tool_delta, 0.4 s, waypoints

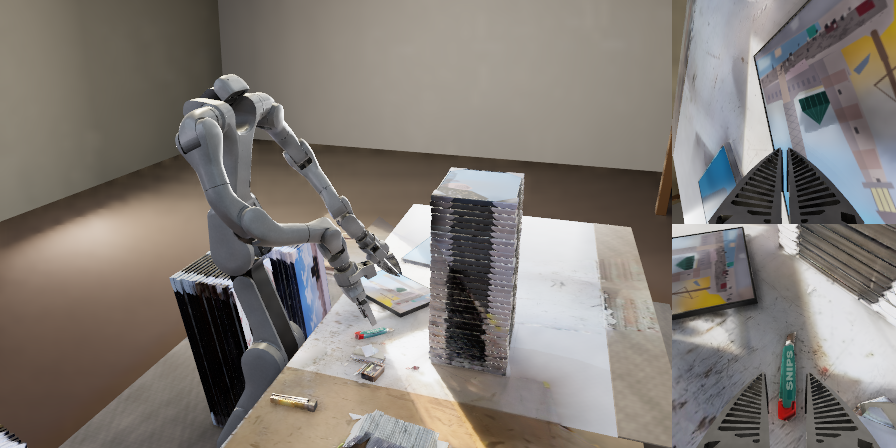R 116 1025 1844, 38 91 18, 41 0 -91, 52. L 259 1034 2240, 65 75 16, -70 66 -25, 5. Camera 1095, 0 34 94, 100 0 0

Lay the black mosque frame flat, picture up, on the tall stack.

R500501501500500499502 L466485514506495504495
